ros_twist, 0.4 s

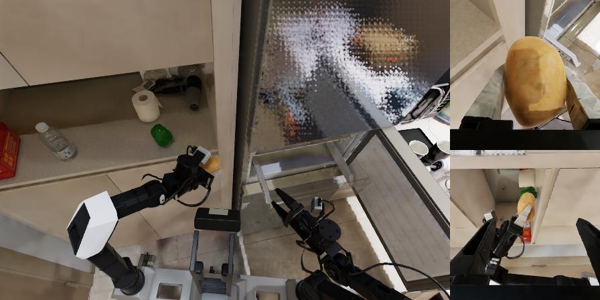R 220 -174 330, 77 63 -4, -3 -3 -100, 90. L 322 48 330, 72 -45 -53, -53 -85 0, 60. Camera -94 -30 1048, 57 4 -82, 6 -100 -1

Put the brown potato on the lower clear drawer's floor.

right_twist: {linear: {x: -0.006, y: 0.051, z: 0.003}, angular: {x: 0.04, y: -0.03, z: 0.04}}
right_gripper: {position: 0.091}
left_twist: {linear: {x: -0.020, y: -0.127, z: 0.003}, angular: {x: -0.04, y: -0.03, z: -0.36}}
left_gripper: {position: 0.019}
